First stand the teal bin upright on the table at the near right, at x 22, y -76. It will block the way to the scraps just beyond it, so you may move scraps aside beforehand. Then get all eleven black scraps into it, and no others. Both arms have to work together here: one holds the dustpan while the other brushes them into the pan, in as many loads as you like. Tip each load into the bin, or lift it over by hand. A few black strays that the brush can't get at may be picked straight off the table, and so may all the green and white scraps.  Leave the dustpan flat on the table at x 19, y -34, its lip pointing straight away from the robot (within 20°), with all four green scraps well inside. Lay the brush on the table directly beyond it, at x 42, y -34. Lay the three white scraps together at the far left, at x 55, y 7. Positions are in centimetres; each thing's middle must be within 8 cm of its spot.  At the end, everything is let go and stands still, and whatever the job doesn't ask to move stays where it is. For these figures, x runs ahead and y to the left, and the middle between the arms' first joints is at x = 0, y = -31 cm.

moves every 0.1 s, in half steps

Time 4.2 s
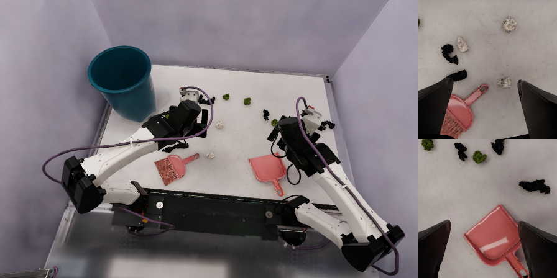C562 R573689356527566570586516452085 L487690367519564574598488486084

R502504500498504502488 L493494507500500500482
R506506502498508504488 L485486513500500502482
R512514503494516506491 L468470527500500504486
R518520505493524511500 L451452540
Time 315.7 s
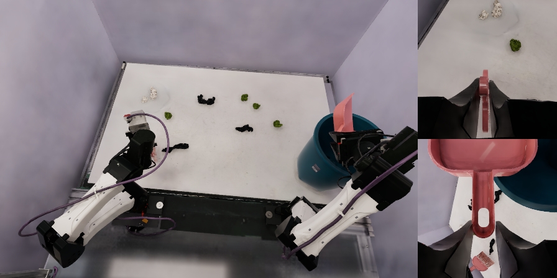C562 R593646335515565575527570434026 L437690363473529592595496530008

R513498483483470443490 L494512494
R519496482483472443490 L494510494
R523496484485474443490 L494510494
R521494488485472443490 L494510494
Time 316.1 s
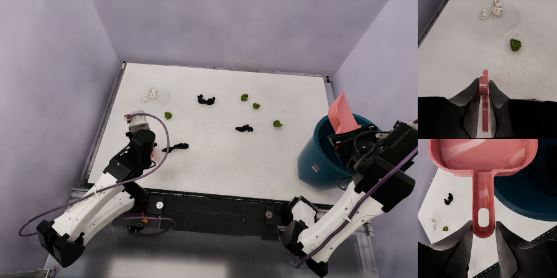C562 R593648334517567572552556436026 L437691363472529592595496530008

R523492490485472441490 L494510494
R529486492489474441490 L496510494
R534480495491474439490 L496510494
R538478497491476439490 L498508496
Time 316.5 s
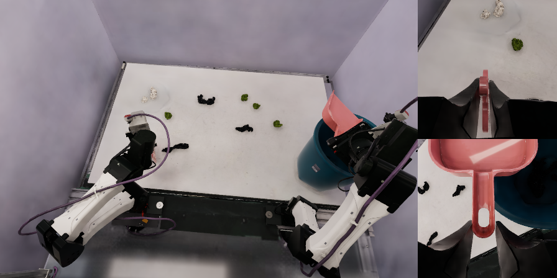C562 R593650332520569570573537442026 L437691362471529591595497531008

R536474499493474438490 L498508496
R536472501495474438490 L498508498
R530474504497474442490 L498508498
R521474506500470446490 L498508498
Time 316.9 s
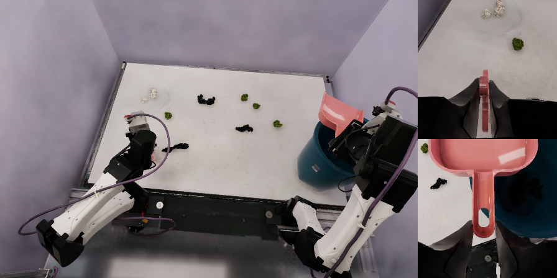C562 R594650332523569569586519452026 L437691362471529591595498531008

R497480512502464456490 L498508498
R481488514505462465490 L498508498
R459496517506456475490 L498508498
R447506520507456483490 L498508498
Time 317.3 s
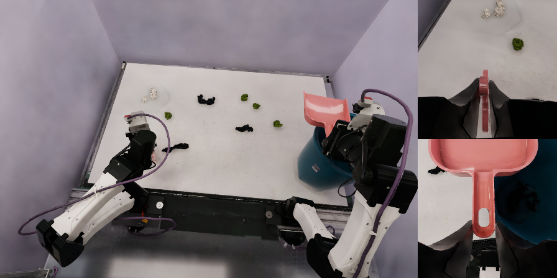C562 R587651333513567573598505479026 L437691362471529591595498531008

R442508527507456489490 L498508498
R438508529509456491490 L498508498
R436506531509458493490 L498506498
R432504532512456495490 L498506498
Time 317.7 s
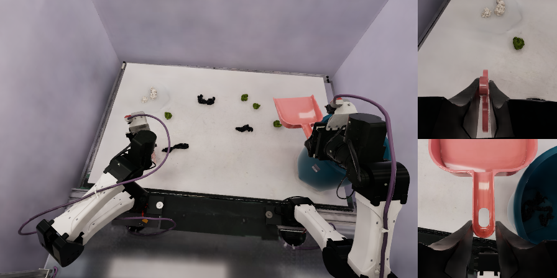C562 R573656335493568573600503507026 L437692362471529591595498531008

R432514532514458497490
R432522532514462497490
R444518529514470499490
R444518527516472501490
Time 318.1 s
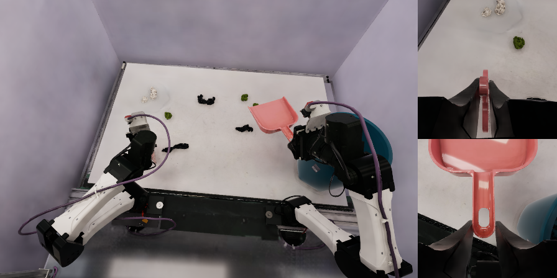C562 R562662336478569569596502528026 L437692362471529591595498531008

R444524529518476503490
R436536525518474503490
R452520522516480503490
R454516528518484505490
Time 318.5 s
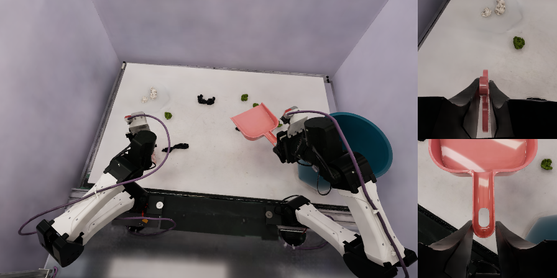C562 R552672336468570564590502543026 L437692362471529591595498531008

R452516532521484506490
R440534531519478507490
R454522526516482505490
R457520534517478507490
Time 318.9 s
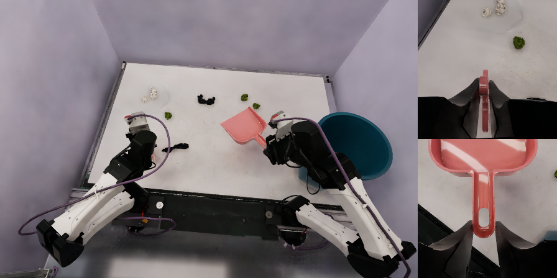C562 R546680337462569561586502551026 L437692362471529591595498531008

R453520542519472509490
R457522540517472507490
R462530547514466505490
R466526557517460507490
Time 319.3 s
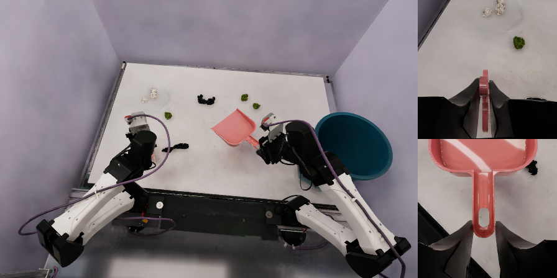C562 R540687340452567557578503562026 L437692362471529591595498531008

R469536569517454507490
R467546569514448505490
R465542565517444507490
R463538563519442507490
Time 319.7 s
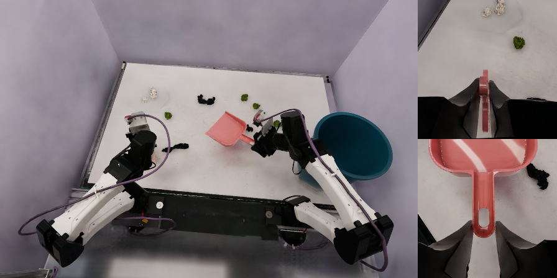C562 R537699348443569544565506576026 L436692362471529591595498531008

R467532561521442508490
R467534559521444508490
R470534557519446509490
R472526556519448509490
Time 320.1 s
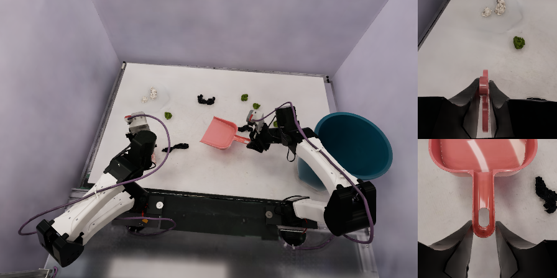C562 R534710354433569528545508589026 L436692362471529591595498531008

R473516558521450510490
R473508562523452510490
R473506558521454510490
R474508554517454509490
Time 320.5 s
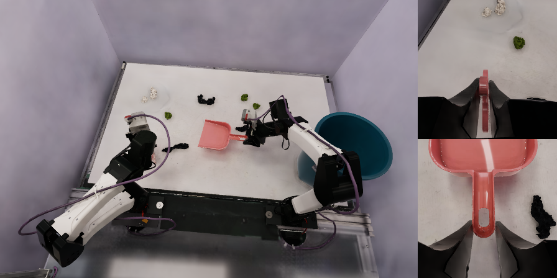C562 R532717361427567516526505597026 L436692362471529591595498531008

R470502549512456505490
R467496543508456501490
R461486537506458498490
R457478534504460494490
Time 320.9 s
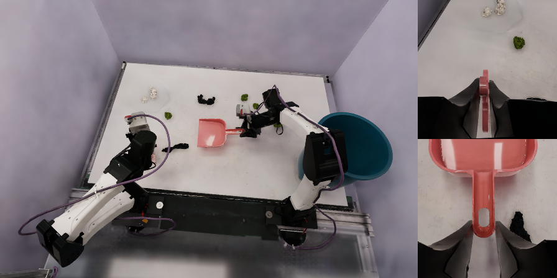C562 R528720370427568506508500600026 L436692362471529591595498531008

R452476524501460492490
R453478518499460488490
R465494513497466486490
R475510508497470482490
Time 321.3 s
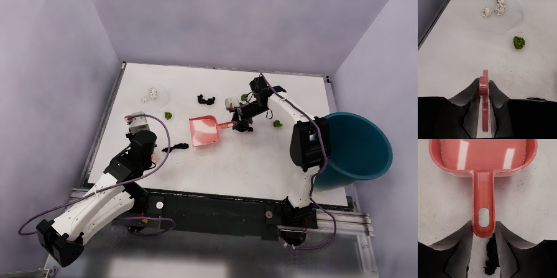C562 R521718377429571495490497599026 L436692362471529591595498531008

R488528495495480482490
R495534488495486484490
R501528486497492486490
R501522492499494490490
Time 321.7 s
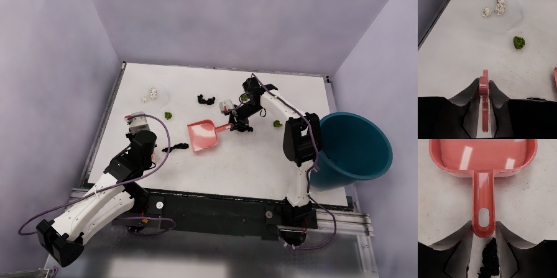C562 R519724376434575490483498599026 L436692362471529591595498531008

R501520492497496492490
R501522492498496494490
R501524492498498494490
R501524492
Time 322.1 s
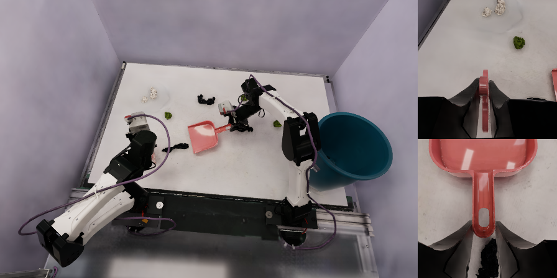C562 R519726377436576490482498598026 L436692362471529591595498531008

R501526488498498494490
R501522488496498496490
R503520488496498496490
R503516488494500496490
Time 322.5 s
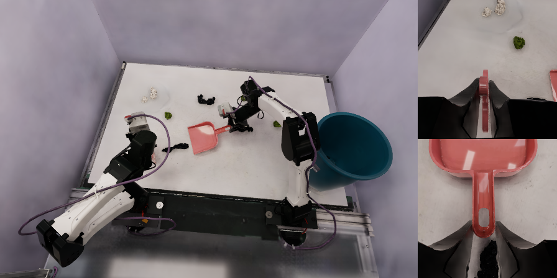C562 R519728377436577491482497598026 L436692362471529591595498531008

R503512488494500496490
R503510488494500496490
R503510488494500496490
R503510486494498496490
R505510486494498496490
R505510486494500496490
R505510486494500496490
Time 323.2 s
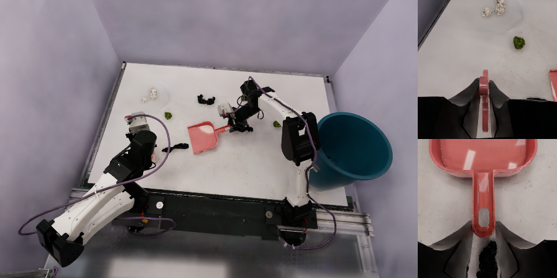C562 R519728377436577491482496598026 L436692362471529591595498531008

R505510486494500494490
R505510486494500494490
R505510486494500494490
R505510486494498496490
R505508486494498496490
R505508486494500496490
R503510488492500497490
R503512490492498499490
R504518494490500503490
R504520500489500507490
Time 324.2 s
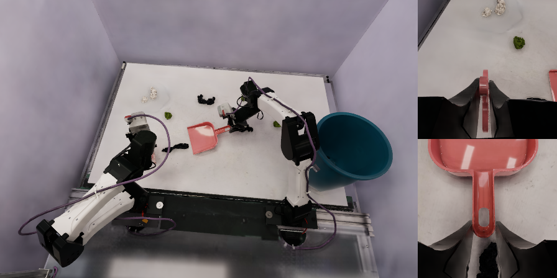C562 R519730377436576490482498598026 L436692362471529591595498531008

R504518504491500509515
R502512504491498509515
R502502506494500506514
R500492504496498506500
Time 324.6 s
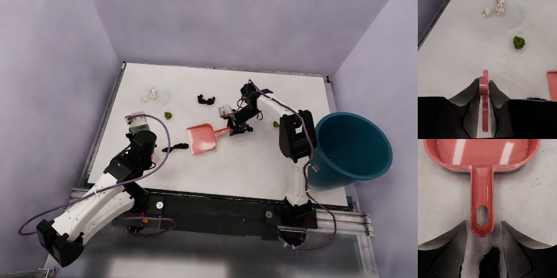C562 R519734377435575487482501598039 L436692362471529591595498531008

R496486500498498506500
R494484500498498506500
R490486499496498506500
R484486495497498508500
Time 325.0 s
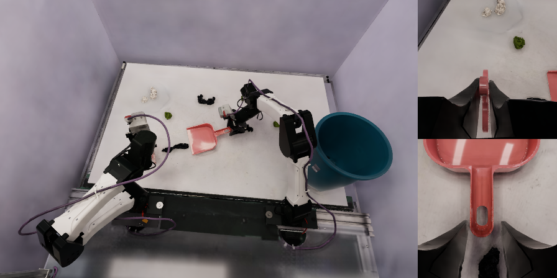C562 R519734377434574487481500598039 L436692362471529591595498531008

R484486495496498506500
R482488495496498506500
R479488494496496506500
R477490492496496506500
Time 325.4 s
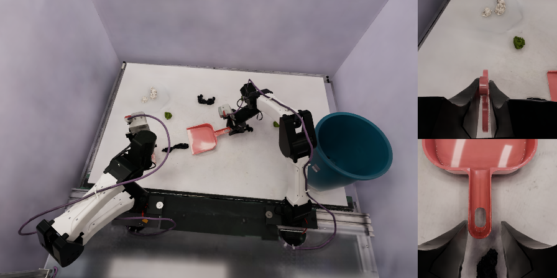C562 R518733377434574488481499598039 L436692362471529591595498531008

R477490490496496506500
R477488492496498506500
R483490493496498506500
R487490493494500504500
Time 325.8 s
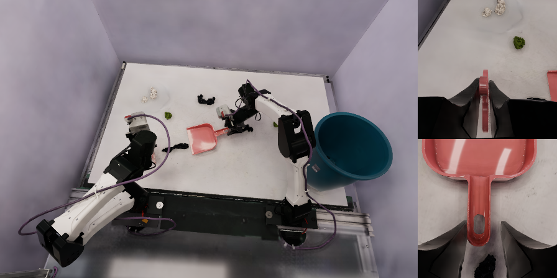C562 R516733377433573488479498598039 L436692362471529591595498531008

R489490491492500505500
R491490491492500505500
R491490491492500505500
R491490491492500505500
R491492491492500503500
R491492491492500503500
R493492491492500503500
R491492491492500503500
R491490491492500503500
R491490491492500503500
R491490491492500503500
R491490489492500505500
R489488489490500505500
R489486487488500505500
R489484487488500505500
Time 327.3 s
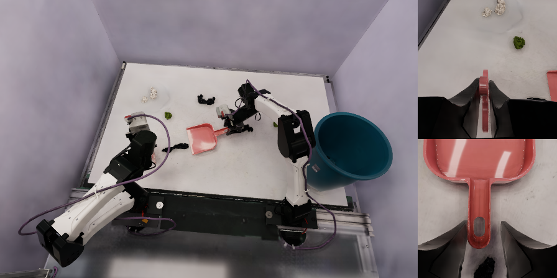C562 R515733377432572487479498598039 L436692362471529591595498531008

R489486487488500505500
R491488487490502503500
R495492490492502501500
R499496492494502500500
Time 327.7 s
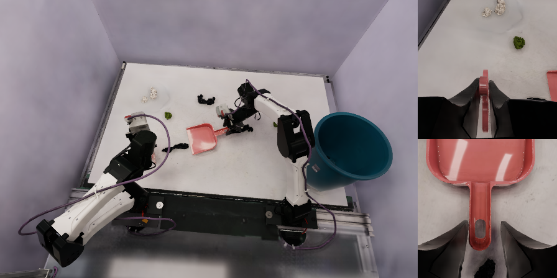C562 R515732377431571486479499598039 L436692362471529591595498531008

R502498494496502500500
R504500496498502498500
R504500494
R504500494
R504500494
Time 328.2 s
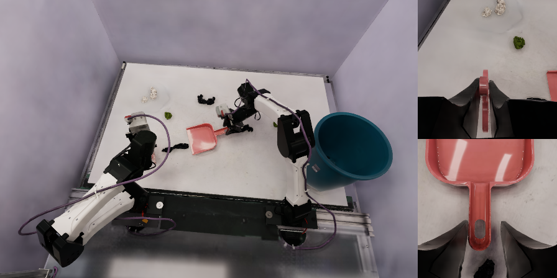C562 R514732377431571486479498598039 L436692362471529591595498531008

R503500492
R503500492
R503500492
R505500492
R505500492
R503500492
R505500492
R505500492
R505500492
R503500492
R503500492496500498461
R505500492496500498461
R503500492496500498472
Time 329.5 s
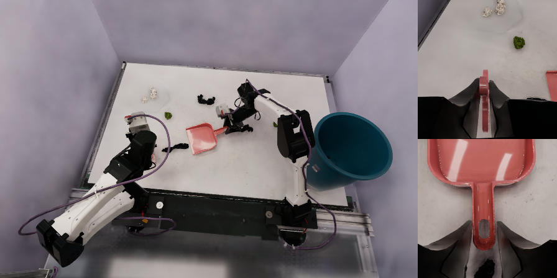C562 R514732377431571486479499598029 L436692362471529591595498531008

R504500494498500498472
R504500494498500498472
R504500494
R504500494
R504500494
R506500494
R504500494
R504500494
R504500494
R504500494
R504500494
R504500494
R504500496
R504500496
R504500496
R504500496
R504500496
R504500496
R504500496
R504500496
R504500496
R502500496
R504498496
R504496494500502496490
R505492492501502492490
R507486487503504490490
R509482485503506486490
R509478485505508484490
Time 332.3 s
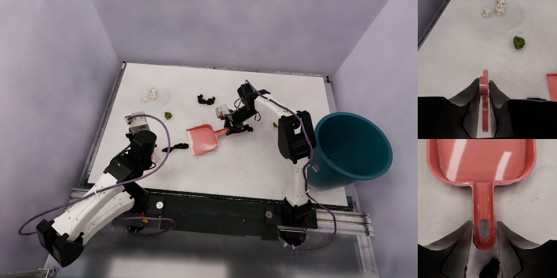C562 R515732375433573487480500598029 L436692362471529591595498531008

R506478494507506487490
R506482498505506490490
R504486502506504494490
R504488504506504496490
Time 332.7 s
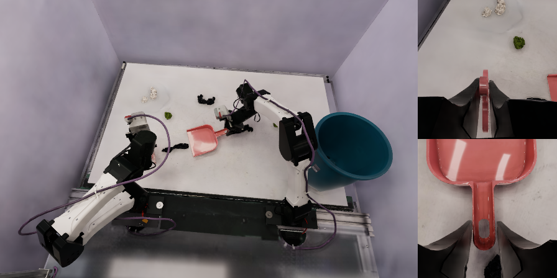C562 R515731374436576488481500598029 L436692362471529591595498531008

R504488504506504496490
R504488506506504496490
R504488506506502496490
R502488506506502498490
R503488508506502498490
R502488506506502498490
R502488506506502498490
R502488506506502498490
R502488506506502498490
R502488506506502498490
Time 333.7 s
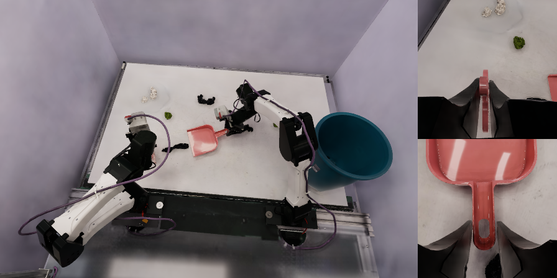C562 R516731374436576488482500598029 L436692362471529591595498531008

R502488506
R500490504
R498492502
R496494500
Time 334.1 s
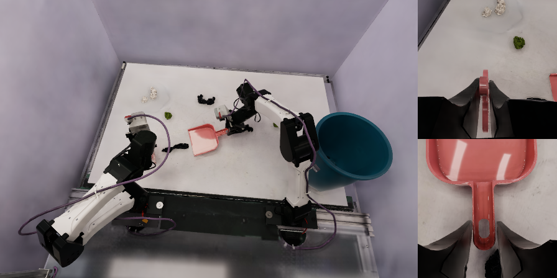C562 R517730374438578490482499598029 L436692362471529591595498531008

R496494500
R496494500
R496494500
R496494500
R496494500
R496494500
R496494500
R496496500
R496496500
R498498500 L508498505502500498500
R498500502 L519496511504500496500
R498502502 L537498517506500494500
R498506502 L556498522506500494500
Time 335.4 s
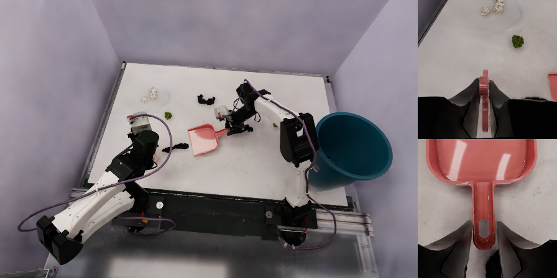C562 R517730374438578490483499598029 L439693362472530591595499530008

R498506502 L572496526505500492500
R498508502 L578488528507496489500
R498506502 L583486529507496489500
R498506502 L584486527507496487500
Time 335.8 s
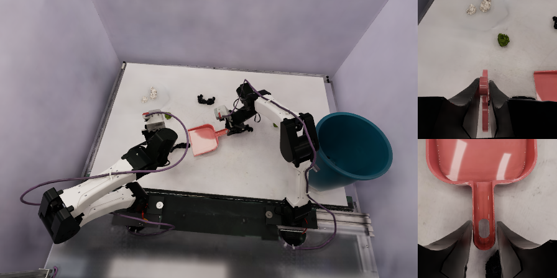C562 R517730374438578490483499598029 L450694366472530591596501529008

R498506502 L584488525505496490500
R498506502 L584492521503496492500
R496506502 L592494521503498486500
R496506500 L602494522502500478500
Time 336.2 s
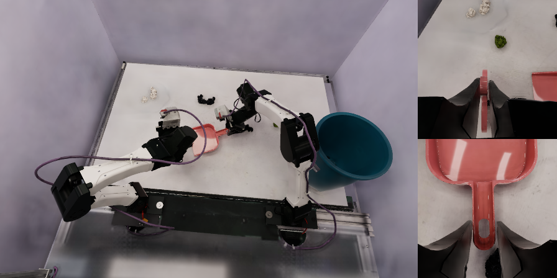C562 R517730375438578490483499599029 L457695369465528589593514533008

R494506500 L602492522506502469500
R494506498 L602490522507504463500
R492504499 L588472517510506453500
R490504499 L577454514512506445500
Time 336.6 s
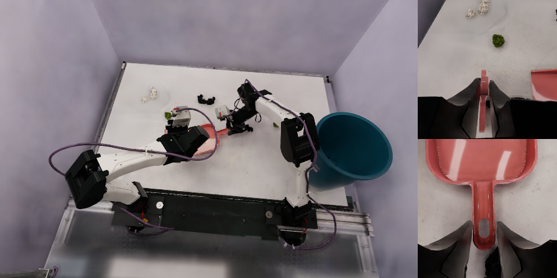C562 R518731375438578491483499599029 L462696370462527588592522533009

R492494499498498506490 L563430511511508441500
R492484499497498508490 L555410508509510441500
R496464498495496518490 L535394505511508443500
R496444496492496527490 L516388503512504449500
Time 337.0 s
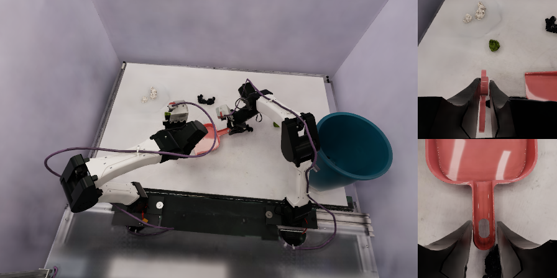C562 R519730375438578491485499599029 L463686369466529589594513532009

R494434498491494535490 L487410507509494459500
R486426499493494541490 L461436509506486473500
R478428502497492538490 L452468506499484486500
R486442501500498530490 L432488505496478498500
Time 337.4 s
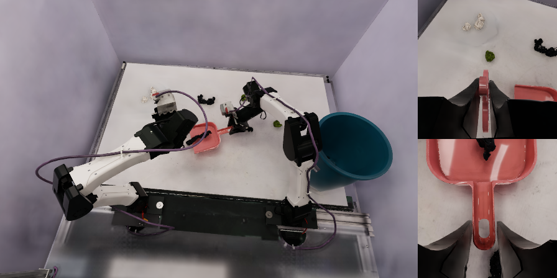C562 R518725373430570486484504599029 L458676371464529589592498538008

R496446502504504524490 L422494506496472500500
R498450502506506520490 L420492508500470498500
R507448491503514518490 L415490511500468498500
R511450487503522516490 L411488511502466498500
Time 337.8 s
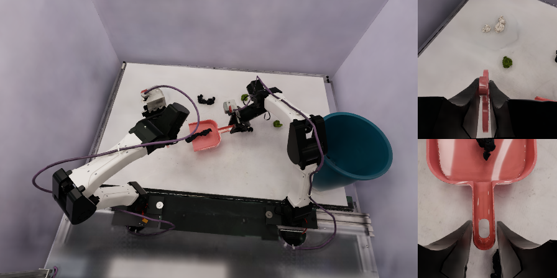C562 R519720371426567489487501599029 L446676373451530581585499552008

R513456487501526514490 L417490511502468498500
R517446489503534514490 L415490513502468500500
R517440493505540514490 L415490513502468500500
R518452497503534512490 L431490512502474500500
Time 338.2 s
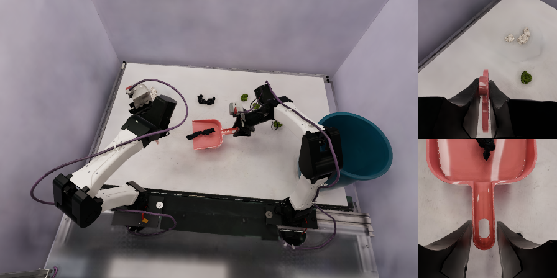C562 R521713366424564500502501600029 L432676375436530571574499567008

R522446496505540510490 L443490513502478500500
R528446500505544508490 L459492513500484500500
R537448487502552506490 L471492512500488500500
R541438487505556508490 L483490511500494500500
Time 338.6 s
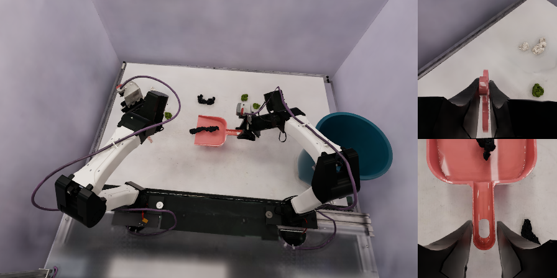C562 R525706361423562516521501598029 L424677375429530564567500574008

R540434493507558507490 L497488508
R542438495505560508490 L501486508
R542442495502560506490 L501486508
R544446492502560506490 L501486508
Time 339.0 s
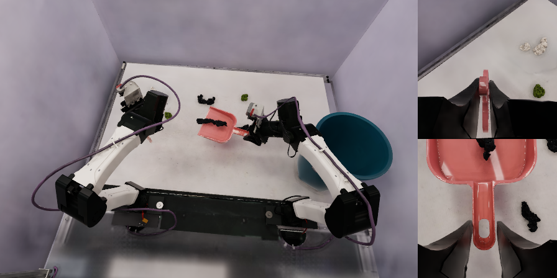C562 R530695357428559536545499589029 L424677376429530564567500574008

R545446490502560506490 L501486508
R545446490502562506490 L501486508
R545446488500562504490 L500490506
R545450484496560504490 L502496504
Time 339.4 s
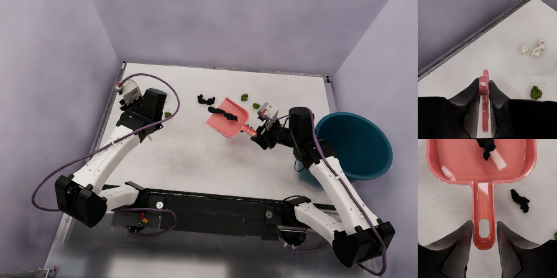C562 R536686354437556554564498577029 L424675376429530564567499574008

R549456482494562504490
R553452484494562504490
R547450488498558504490
R544444496502554504490
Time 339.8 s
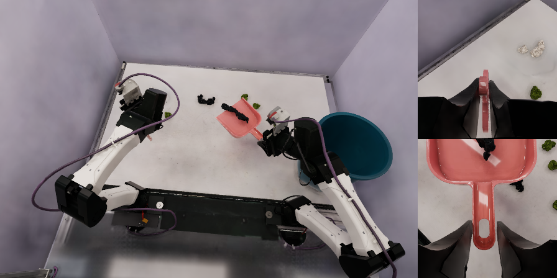C562 R543681347452557567582501557029 L424675376430530564567498574008

R535448507504544502490
R527454516506534502490
R522472520502524500490
R516486521500518498490
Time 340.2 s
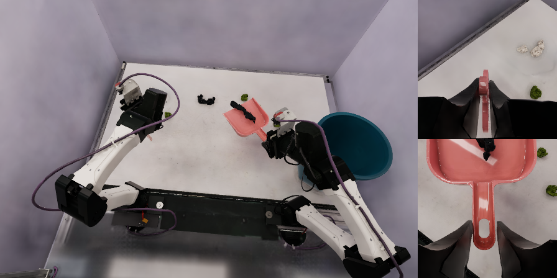C562 R546680345461559571588502547029 L424675376430530564567499574008

R511496517498512496490
R509502517496510494490
R507504515495508492490
R505506518495506492490
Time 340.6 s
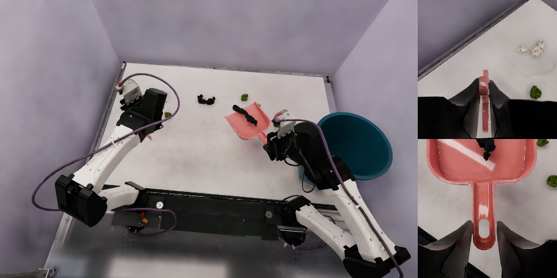C562 R548683344464563568589502545029 L424675376430530564567499574008

R504498520500506494490
R502498520500506496490
R502500520500506496490
R502502520500504496490
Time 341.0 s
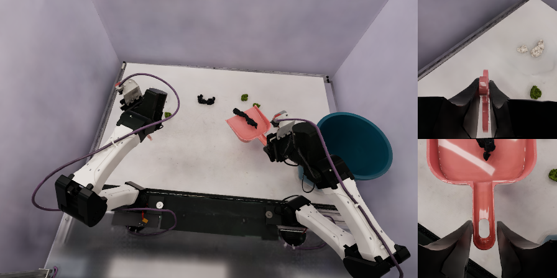C562 R549684343465566566589502545029 L424675376430530564567499574008

R502506520500504494490
R502506520500504494490
R502504522502504496490
R502500522502504496490
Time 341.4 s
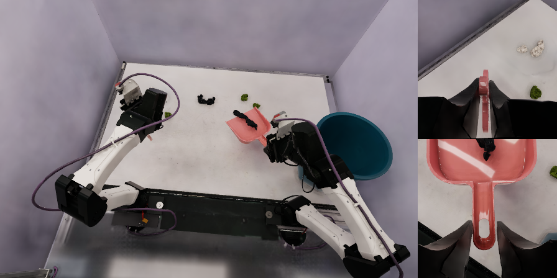C562 R549686342466568565589502545029 L424675376430530564567499574008

R500500524502504496490
R500498524504504496490
R500496524504504496490
R500494524504504498490
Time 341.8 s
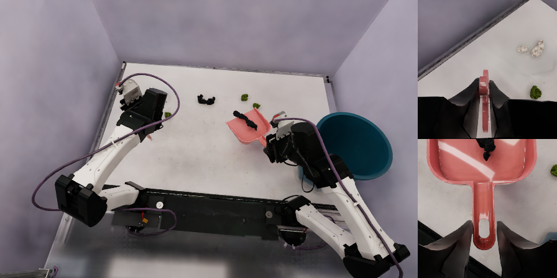C562 R549686342466568565590502545029 L424675376430530564567499574008

R500496524504504498490
R500494524504504498490
R500494526506504498490
R500496526504504496490
R500494526506506498490
R500496526504504498490
R500494524506504498490
R500496526504504498490
R506484524506508498490
R512476521506510498490
R529444514508516497490
R543412509510522499490
R558370503516528503490
